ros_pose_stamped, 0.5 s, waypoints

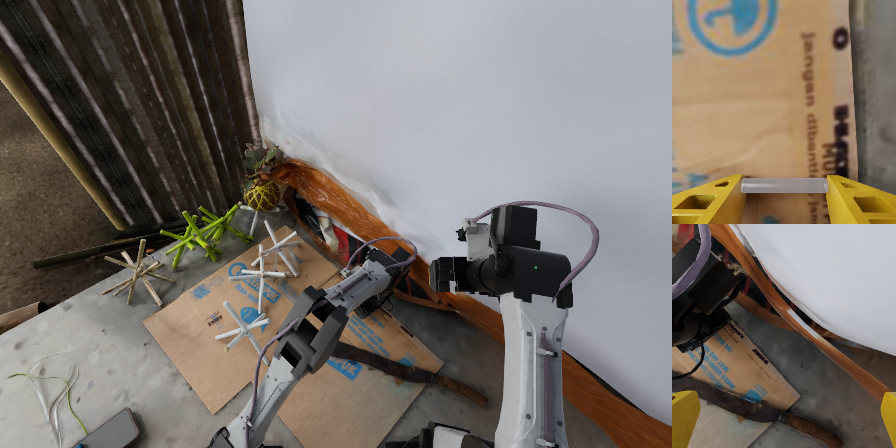R 278 -260 318, 49 -3 -87, -2 -100 2, 94. L 365 -99 17, 14 11 -98, 62 -78 0, 40. Camera -57 23 887, 64 -4 -77, -3 -100 3
right_pose: {position: {x: 0.2781, y: -0.2598, z: 0.3184}, orientation: {x: 0.967, y: -0.009, z: 0.255, w: 0.012}}
right_gripper: {position: 0.0939}
left_pose: {position: {x: 0.3654, y: -0.0992, z: 0.0168}, orientation: {x: -0.940, y: -0.330, z: -0.084, w: 0.029}}
left_gripper: {position: 0.0405}

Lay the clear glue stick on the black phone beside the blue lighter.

right_pose: {position: {x: 0.2781, y: -0.2598, z: 0.3184}, orientation: {x: 0.967, y: -0.009, z: 0.256, w: 0.012}}
right_gripper: {position: 0.0940}
left_pose: {position: {x: 0.3620, y: -0.1021, z: 0.0766}, orientation: {x: -0.940, y: -0.330, z: -0.082, w: 0.029}}
left_gripper: {position: 0.0297}
